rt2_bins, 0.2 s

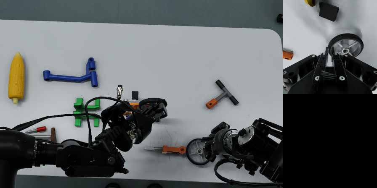R 313 -237 33, 16 30 -94, -88 48 0, 10. L 404 -86 153, 63 -54 -55, 4 -69 72, 11. Camera 158 -27 1044, 30 0 -95, 1 -100 0

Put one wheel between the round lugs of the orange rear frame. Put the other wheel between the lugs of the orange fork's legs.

0 128 128 128 128 128 128 255 128 126 126 133 123 124 255
